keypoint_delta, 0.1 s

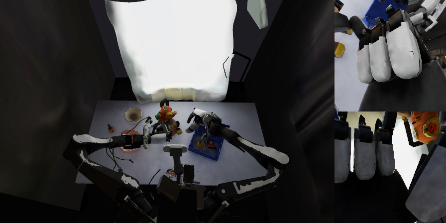R 109 1008 531, -84 53 -5, -15 -32 -94, 60, tips 31 117 77, 34 31 83, 22 77 10, 38 76 -3, 52 74 -17. L -44 1016 541, 20 68 71, 96 0 -27, 45, tips 31 -104 76, 33 -33 78, 21 -71 12, 36 -70 -1, 51 -70 -13. Camera 1200, -1 85 53, 100 2 0

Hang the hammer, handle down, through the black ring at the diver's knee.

R500500500501502505499498494i500500500 L500506501457499512544500487
